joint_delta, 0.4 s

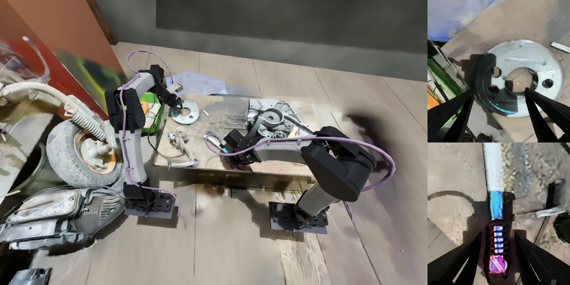R joints 51 100 47 -14 2 4, 229 -39 15, 28 28 -92, 73 -69 1, 52. L joints 4 139 118 -57 17 35, 523 293 50, 23 -28 -93, -57 -82 11, 81. Camera -81 -17 720, 48 9 -87, 9 -99 -5

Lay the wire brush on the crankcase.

R497503499515494495499 L504455498517496511501
